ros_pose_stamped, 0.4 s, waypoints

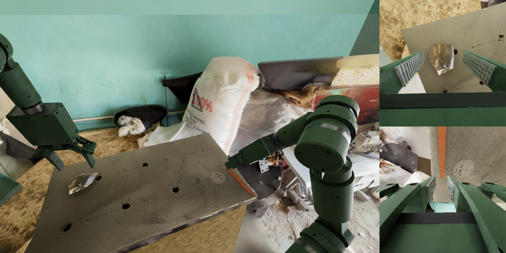R 531 -143 519, 50 27 -83, -47 88 0, 26. L 483 326 555, 21 3 -98, 11 -99 0, 78. Base. Camera 106 -2 942, 83 0 -55, 0 -100 0
right_pose: {position: {x: 0.5309, y: -0.1434, z: 0.5195}, orientation: {x: -0.232, y: 0.927, z: 0.074, w: 0.286}}
right_gripper: {position: 0.0258}
left_pose: {position: {x: 0.4831, y: 0.3263, z: 0.5553}, orientation: {x: -0.993, y: -0.057, z: -0.104, w: 0.007}}
left_gripper: {position: 0.0784}
base: {forward: 0.0000, left: 0.0000, turn_left: 0.000}

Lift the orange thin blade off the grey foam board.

right_pose: {position: {x: 0.5375, y: -0.1379, z: 0.4984}, orientation: {x: -0.241, y: 0.931, z: 0.072, w: 0.264}}
right_gripper: {position: 0.0253}
left_pose: {position: {x: 0.4820, y: 0.3256, z: 0.5788}, orientation: {x: -0.993, y: -0.056, z: -0.105, w: 0.006}}
left_gripper: {position: 0.0798}
